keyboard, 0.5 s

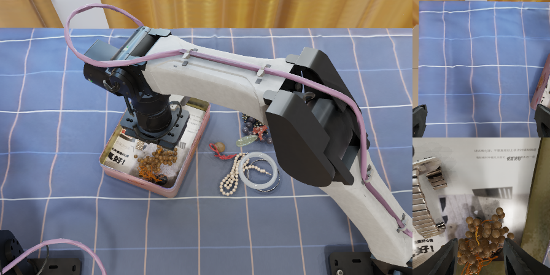R -85 662 324, 1 100 -1, 93 -1 -36, 38. L -363 414 358, -1 88 48, 100 0 1, 90. Camera 718, 0 89 45, 100 0 0

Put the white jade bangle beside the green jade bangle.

R> d58 r20 s20 e14 x8
